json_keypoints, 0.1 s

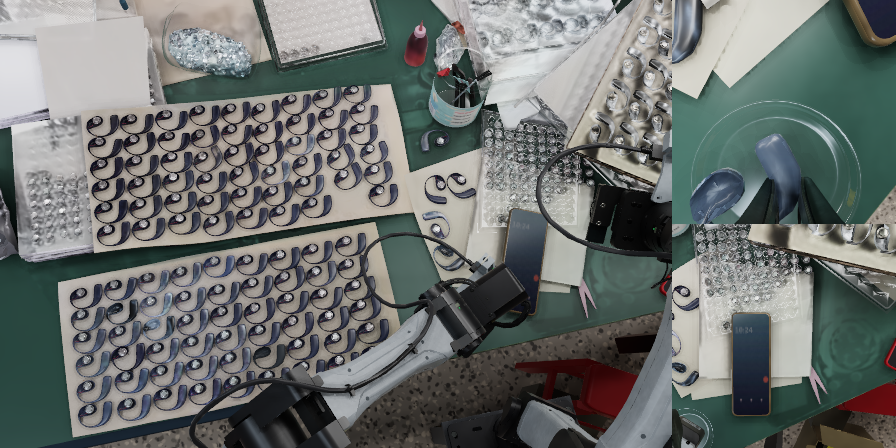R 234 -394 309, 44 -18 -88, -38 -93 0, 98. L 194 -199 45, 18 -22 -96, -81 -59 -1, 12. Camera 62 19 1049, 30 -6 -95, -20 -98 0
{"right": {"points": [181.9, -372.7, 414.4, 256.8, -339.5, 308.6, 212.2, -448.9, 308.7]}, "left": {"points": [172.5, -172.3, 159.8, 180.9, -208.3, 44.5, 206.9, -189.2, 45.0]}}

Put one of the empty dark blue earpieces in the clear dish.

{"right": {"points": [181.9, -372.8, 414.6, 256.6, -339.4, 308.8, 212.2, -448.9, 308.9]}, "left": {"points": [173.2, -174.8, 149.5, 183.1, -206.4, 33.4, 203.6, -191.3, 33.9]}}
